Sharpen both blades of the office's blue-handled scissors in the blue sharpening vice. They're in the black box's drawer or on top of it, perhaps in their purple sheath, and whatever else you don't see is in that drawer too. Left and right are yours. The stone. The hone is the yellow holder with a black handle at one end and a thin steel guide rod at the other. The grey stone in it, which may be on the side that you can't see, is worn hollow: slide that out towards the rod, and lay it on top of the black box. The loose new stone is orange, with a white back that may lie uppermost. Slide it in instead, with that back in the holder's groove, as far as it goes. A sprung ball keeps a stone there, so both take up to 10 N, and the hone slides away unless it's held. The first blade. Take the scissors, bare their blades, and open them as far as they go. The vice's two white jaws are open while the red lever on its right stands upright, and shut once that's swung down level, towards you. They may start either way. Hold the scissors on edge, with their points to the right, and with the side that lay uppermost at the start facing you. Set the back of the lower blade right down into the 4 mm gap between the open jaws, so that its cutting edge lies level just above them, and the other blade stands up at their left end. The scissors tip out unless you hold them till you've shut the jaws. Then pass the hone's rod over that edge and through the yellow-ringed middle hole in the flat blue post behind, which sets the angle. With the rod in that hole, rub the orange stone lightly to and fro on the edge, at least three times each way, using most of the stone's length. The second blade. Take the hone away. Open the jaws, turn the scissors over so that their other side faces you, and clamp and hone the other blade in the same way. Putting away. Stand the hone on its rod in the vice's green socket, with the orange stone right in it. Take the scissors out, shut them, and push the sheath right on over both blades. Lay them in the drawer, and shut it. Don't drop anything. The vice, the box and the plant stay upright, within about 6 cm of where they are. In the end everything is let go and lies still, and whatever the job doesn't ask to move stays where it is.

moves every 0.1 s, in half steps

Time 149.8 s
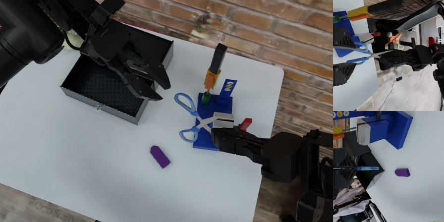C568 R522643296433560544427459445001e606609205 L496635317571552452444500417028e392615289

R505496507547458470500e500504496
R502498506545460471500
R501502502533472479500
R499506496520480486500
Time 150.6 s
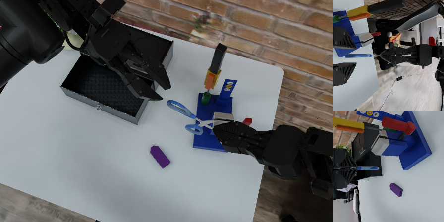C568 R523643298433559544444499417001e607608202 L496635317571552452444500417028e392615289

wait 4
L510506492
L520514484499500503500
L530524472
L538528469
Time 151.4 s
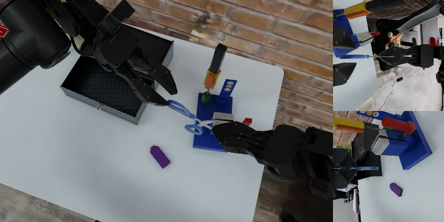C568 R523643298433559544445499417001e607608202 L500638314571552452444499417028e393616289

L532526471498502501493
L525520476498502501493
L513512489501500502474
L504506494500500500477
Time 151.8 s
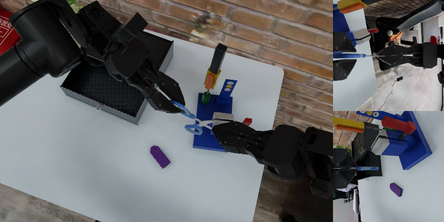C568 R523643298433559544445499417001e607608202 L505641310570552452444499417011e395618289

L501502497500500500487
L499502498500500500493
L499500498500500500493
L499500498500500500493
R500500500502500499521
R500500500502500499521
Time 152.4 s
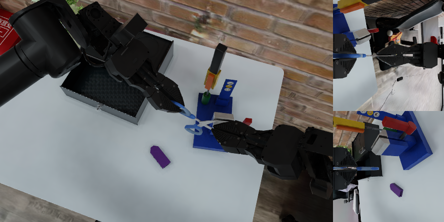C568 R523643298433559544445499417004e607608202 L504642310570552452444499417009e395618289

R500502500500500500517
R502502499500500500507
hold
hold
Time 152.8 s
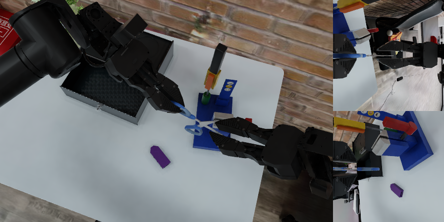C568 R523643298433559545445500417021e607607202 L504642310570552452444499417009e395619289

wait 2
R516488490
R529474481
R550462475492510507500
R561458469484520514500
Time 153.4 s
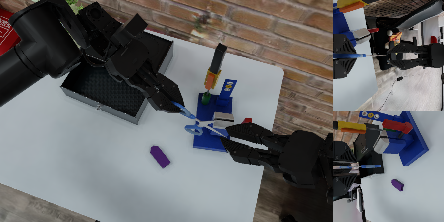C568 R529637293431558544442493419021e609604196 L504642310570552452444499417009e395619288

R555484488467542527500
R539508503453560541500
R531520503444566550500 L505504502501490502493
R536522504442566556500 L508508504501478502493
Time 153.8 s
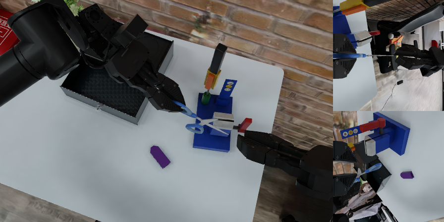C568 R535637292434554552425455452021e610602189 L505642311572553455447499415009e394618288

R538526505441568560505 L511514500501462504492
R539532503440568563505 L513520501504450505492
R535538496439564567505 L511522494504458505492e462512461
R531538493440562569500 L508524493501466504492e479522467
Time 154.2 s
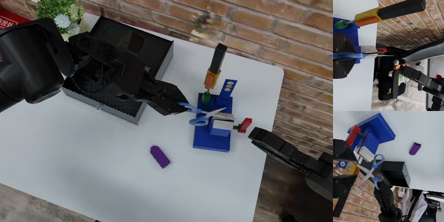C568 R543639295438545564458412521026e611597177 L508647313581556484481500402009e385619281

R529538492441558571500 L506526493501482502492
R526538490442556573500 L502528493
R527536492443554576500 L502518499
R525532493445552578500 L501508497
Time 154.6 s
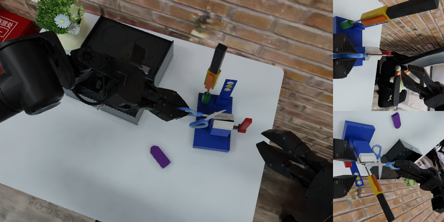C568 R549644295443539572527426561026e611591171 L508651312581557488485500401009e384621278

R526530495449552581500
R524528495451550582500
R521528494457540573505
R518522496464532564505
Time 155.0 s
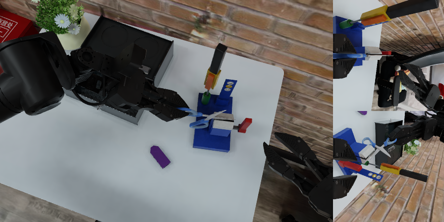C568 R554648295448533579574473561027e611589170 L508651312581557488485500401009e384621278

R512514498476524545500
R506510498484514527500
R501504497492506514500
hold
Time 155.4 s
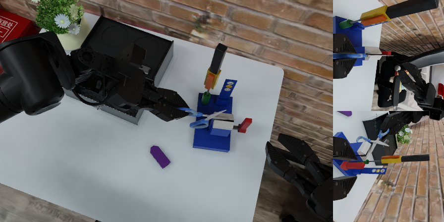C568 R556650295450531581585499553031e611590169 L508651312581557488485500401009e384621278

hold
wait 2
R493506511500488500500 L499506503
R487512524499476498500 L499512503
R486514550499464498500 L497514499
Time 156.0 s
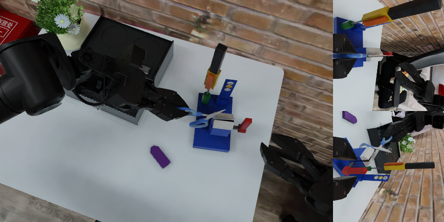C568 R554653295442533575579500561031e610595170 L508652313581557488485501401009e384621278

R481516564499452496500 L499510498
R478512572501466497495 L499510498
R469508573504480500495 L499510498
R464512547503490501492 L499510498
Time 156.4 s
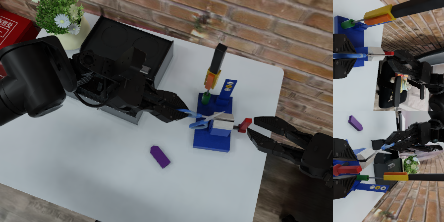C568 R547658307424535555559500581027e605616185 L508654312582557488485501401009e383622278

R470510534500500500494 L500510500
R485504516 L498510501
R494498507 L497508499
L497506499
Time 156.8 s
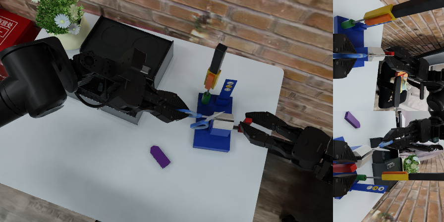C568 R544659310424535555559500581023e603619188 L508654313582556488485501401009e384622277

L497506499
L497504499
L497504499
L497504499
L497504499
L497504499
L497504499
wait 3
R500502494512494493500
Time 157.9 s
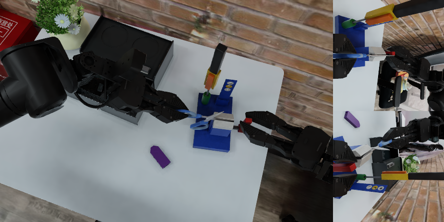C568 R544659310424535555558497581023e603619188 L508655313581557488485500401009e384622277

R499502485522490485500
R497512474535484474500
R497514469546478464500
R496518465548474463500
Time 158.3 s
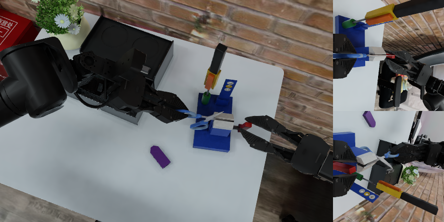C568 R544659307425534556546466582023e603619186 L508655312581557488485500401009e384622277

R494522466550474462500
R494526472552476462495
R495528474552476462495
R499526479552476462500
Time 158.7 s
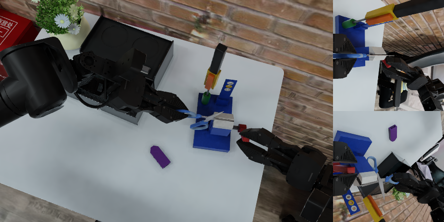C568 R542664300424534556511423562019e601623187 L508655312581557488485500401009e384622277

R502524482552476462500
R504522488552476462500e484524519
R504524492552476462500e482524515
R503524497553476464500
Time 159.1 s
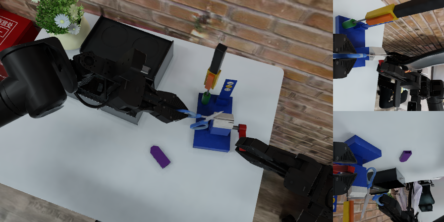C568 R542669298424535555476406526019e598626190 L508655313581557488485500401009e383622277

R504526499550476462500
R504518500537484474500
R502512499525490482500
R519502487511496490506
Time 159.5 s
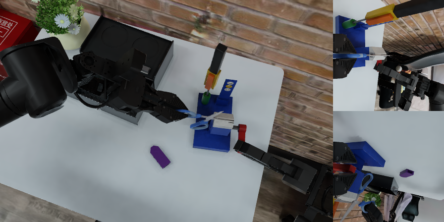C568 R542672297424534555459409498019e597627190 L508655313581557488485500401009e383622277

R535492474499500498506
R542488470497502499512
R541486472497502499510
R524492483498500501507
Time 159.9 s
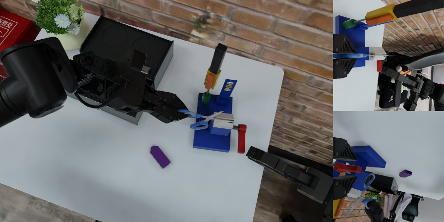C568 R548669293424534555458409499029e600623186 L508655313581557488485500401009e383622277

R511500494
R501504497
hold
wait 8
R496482508488506507500
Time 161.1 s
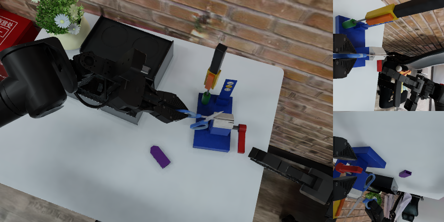C568 R549669292424535555459409502032e601623186 L508655313581557488485500401009e383622277

R492464518478510515500
R490442531472514521500
R486434537462516525500
R484426542457518529500
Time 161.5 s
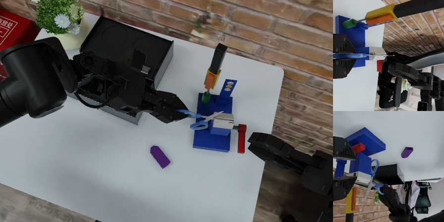C568 R546657298424536554477407529032e601622190 L508655313581557488485500401009e383622277

R484424542453520530500
R478418544447524535505
R473412548440526539505
R468418546440526539506
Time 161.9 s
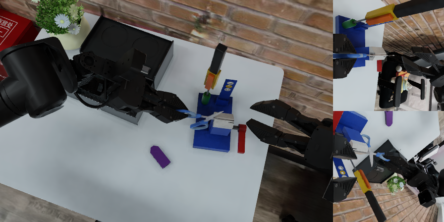C568 R543642308424537554507423563035e604617191 L508655313581557488485500401009e383622277

R469422548442526539500
R469432548443524536500
R469432550445524535500
R464436554447526535500
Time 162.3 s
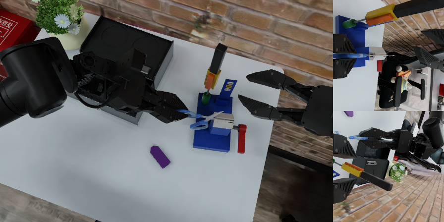C568 R537630318424540551539466585038e605615198 L508655313581557488485500401009e383622277

R462438559449526534500
R448466555470516522500
R442492556489508510500
R446516539495502504500
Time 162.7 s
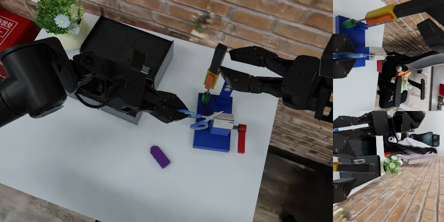C568 R527624329424540551554496584038e599616214 L508655313581557488485500401009e383622277

R459516528
R482508515500500500462
R496502506500500500462e490510508
R503498503500502500472e494506502
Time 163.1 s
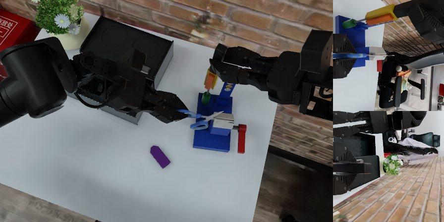C568 R522626333423540551554496584018e596618218 L508655313581557488485500401009e383622277

R501498502500502500483
R503498501500500500483
R503498501500500500483
R503476501
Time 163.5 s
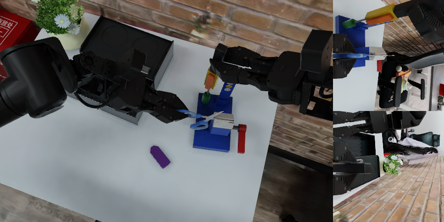C568 R522626333424540551554497584018e595618219 L508655313581557488485500401009e383622277

R501454502
R501418497504498499490
R500396494
R511418443523476492490
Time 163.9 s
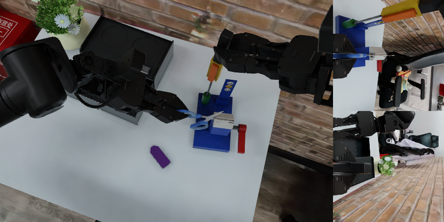C568 R521611329422539548550493586018e598613220 L508655313581557488485500401009e383622277

R520452397539454485490
R534498379542456482490
R528508373546460481490
R518532376553474481490
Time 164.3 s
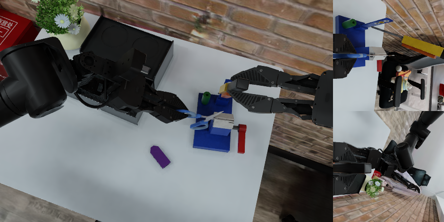C568 R526608304413536535518457588018e605611200 L508655313581557488485500401009e383622277

R512548383558486485490e514506358
R502570384558494489490e505492357
R499576392559500491490
R497580411546498492490
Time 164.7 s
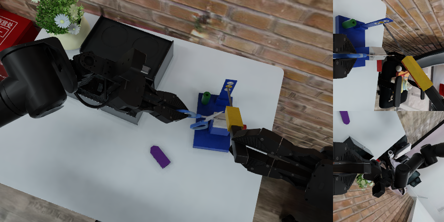C568 R526620283415524546509420559018e607609175 L508655313581557488485500401009e383622277

R498576437538498493490
R502570465535502496490
R501566474533500496490
R501554487527502499490
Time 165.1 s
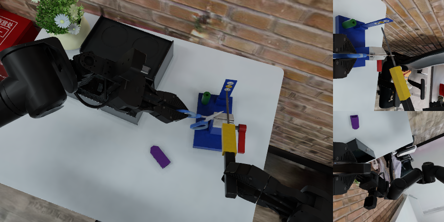C568 R525635274415516550504407537018e602615168 L508655313581557488485500401009e383622277

R504542494523502500490
R504518499513502500490
R503500503
R503492503
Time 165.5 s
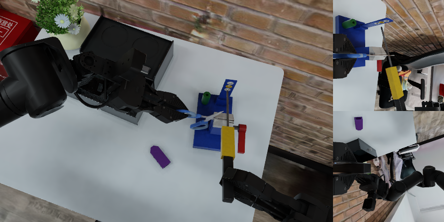C568 R525639273415513552504405530018e598621166 L508655313581557488485500401009e383622277

R503496503
R503494503
R503494503
R501494504
R501494504
R503494503
R503496503
R501496504
R501496502
R501496502
R501496502
R505496509
R508496516
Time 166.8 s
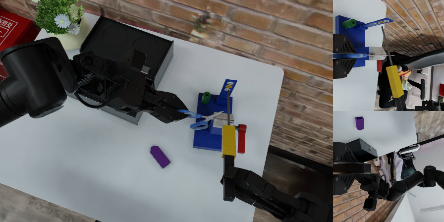C568 R526639275416513552504405530018e599621167 L508655313581557488485500401009e383622277

R508496521
R505498519
R502500518
R502500516
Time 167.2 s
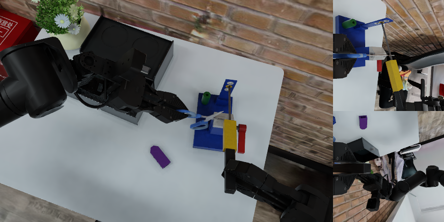C568 R527640278416513552504405530018e598623170 L508655313581557488485500401009e383622277

R502498510
R502496506
R501496502
R501496502
